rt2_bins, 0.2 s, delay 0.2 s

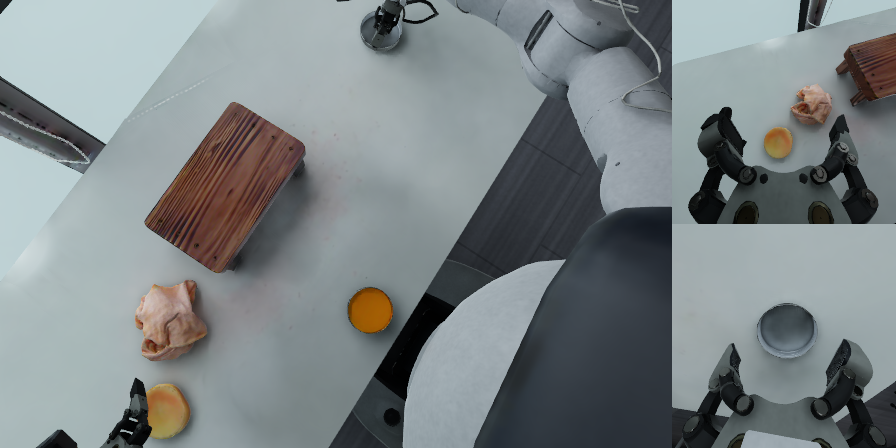R 472 -552 46, 20 5 -98, 27 -96 0, 120. L 458 342 226, 80 -23 -56, -28 -96 -1, 121. Camera 249 3 917, 8 -13 -99, -85 -53 0

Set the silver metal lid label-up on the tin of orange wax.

0 128 127 119 128 128 128 1 128 128 128 128 128 128 0
